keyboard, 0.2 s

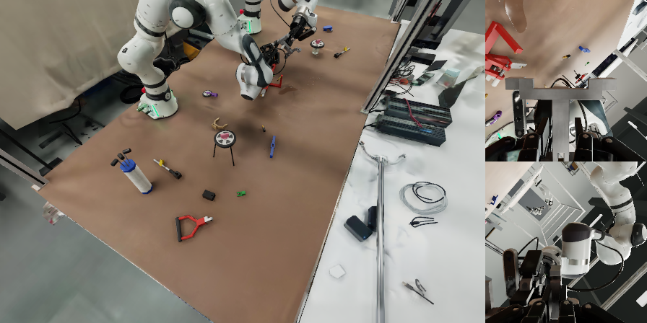R 170 620 1191, 45 -35 82, -74 -66 13, 13. L 233 623 1187, -44 34 -83, 52 -66 -55, 33. Camera 852, -1 82 57, 100 2 0

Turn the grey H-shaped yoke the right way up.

R> a9 f9 s14 k6 e2 l4 x13 L> d11 r8 w24 k2 e1 l3 x1
